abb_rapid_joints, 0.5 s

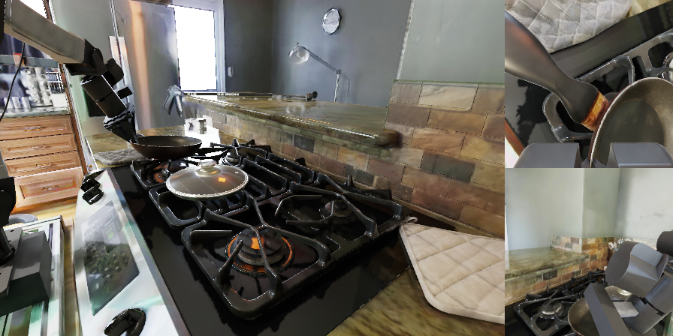R joints 49 102 81 -45 17 -21, 297 246 104, 48 10 -87, 82 -41 40, 3. Camera 167 -536 307, 53 77 -36, 82 -57 1
MoveAbsJ [49.5,101.8,80.7,-45.0,17.3,-21.2], vmax, fine, tool0;
g_MoveTo 2.7;

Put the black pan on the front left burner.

MoveAbsJ [49.8,101.2,75.8,-34.4,20.3,-20.1], vmax, fine, tool0;
g_MoveTo 0.0;
